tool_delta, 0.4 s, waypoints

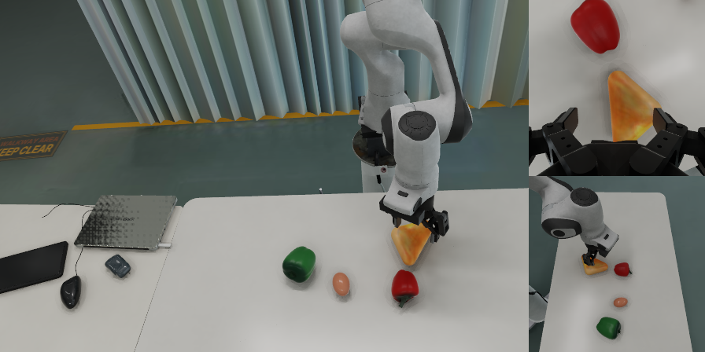R 181 921 671, 1 100 -3, -77 3 64, 85. Camera 1028, -14 70 70, 98 20 0

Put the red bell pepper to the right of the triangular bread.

R608465508497497434500
